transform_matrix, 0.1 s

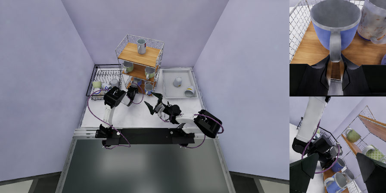R 207 -32 253, 37 86 34, 54 -50 67, 91. L 466 82 46, 96 -23 -15, -24 -97 -1, 15. Camera -181 -1 956, 50 0 -87, -1 -100 -1
right matrix: -0.751 0.545 0.372 0.207 0.065 -0.500 0.864 -0.032 0.657 0.673 0.340 0.253; gripper: 0.091
left matrix: 0.147 -0.239 0.960 0.466 -0.048 -0.971 -0.234 0.082 0.988 -0.012 -0.154 0.046; gripper: 0.015

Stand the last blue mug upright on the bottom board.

right matrix: -0.752 0.545 0.371 0.207 0.065 -0.498 0.865 -0.032 0.656 0.674 0.339 0.253
left matrix: 0.089 -0.187 0.978 0.477 -0.022 -0.982 -0.186 0.086 0.996 -0.005 -0.091 0.059; gripper: 0.000
